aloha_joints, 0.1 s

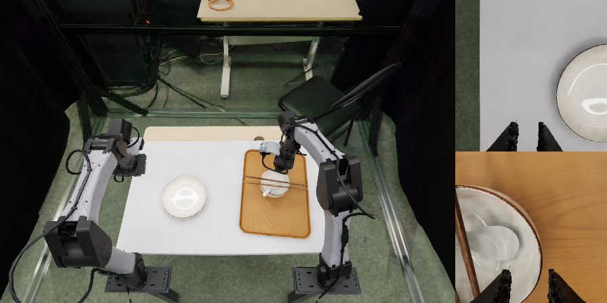R joints 14 120 101 -71 -10 -61, 385 -183 96, -4 17 -98, 96 -26 -9, 28. L joints 1 85 81 -71 0 0, 309 319 200, 26 1 -97, 2 -100 -1, 17. Camera -142 -13 979, 56 3 -83, 1 -100 -3
[0.024, 1.483, 1.411, -1.232, -0.004, -0.005, 0.18, 0.243, 2.092, 1.764, -1.239, -0.173, -1.062, 0.30]

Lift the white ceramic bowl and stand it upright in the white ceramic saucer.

[0.024, 1.483, 1.411, -1.232, -0.004, -0.005, 0.17, 0.239, 2.091, 1.691, -1.129, -0.176, -1.065, 0.29]
